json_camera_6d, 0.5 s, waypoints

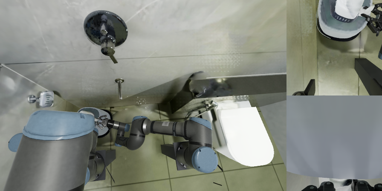R -438 223 1089, -93 -29 -22, -20 91 -36, 26. L -519 298 774, -6 35 93, 99 -8 9, 87. Camera 1457, 6 -35 -94
{"right": {"position": [-0.438, 0.223, 1.089], "rotation": [-0.306, 0.286, 0.908, -0.203, 0.912, -0.356], "gripper": 0.026}, "left": {"position": [-0.519, 0.298, 0.774], "rotation": [-0.103, -0.933, 0.344, 0.993, -0.077, 0.088], "gripper": 0.087}}

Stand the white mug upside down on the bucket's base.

{"right": {"position": [-0.439, 0.224, 1.092], "rotation": [-0.306, 0.280, 0.910, -0.200, 0.916, -0.349], "gripper": 0.006}, "left": {"position": [-0.519, 0.298, 0.774], "rotation": [-0.102, -0.933, 0.344, 0.993, -0.077, 0.088], "gripper": 0.087}}
